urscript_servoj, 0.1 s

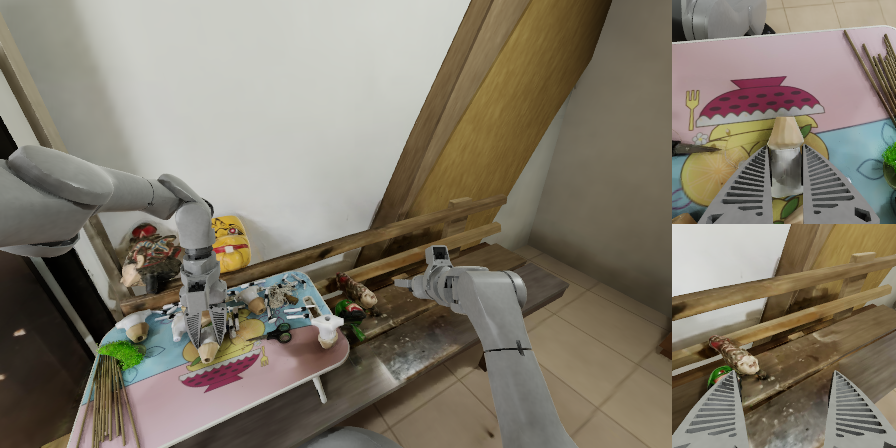R joints -65 1 0 -114 0 -69 -1, 508 -227 65, 76 0 -65, -1 -100 -1, 119. L joints -22 33 137 -43 2 -66 -51, 333 350 31, -23 5 -97, -30 95 12, 42. Base. Camera -120 23 639, 86 0 -50, 0 -100 0
servoj([-1.1398, 0.0195, 0.0004, -1.9910, -0.0016, -1.2125, -0.0165]) # right
rq_move(3) # right
servoj([-0.3767, 0.5743, 2.3904, -0.7483, 0.0314, -1.1511, -0.8826]) # left
rq_move(167) # left
set_base([0.000, 0.000, 0.0000])

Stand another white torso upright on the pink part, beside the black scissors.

servoj([-0.3812, 0.5851, 2.3906, -0.7702, 0.0426, -1.1380, -0.8774]) # left
rq_move(181) # left
set_base([0.000, 0.000, -0.0007])
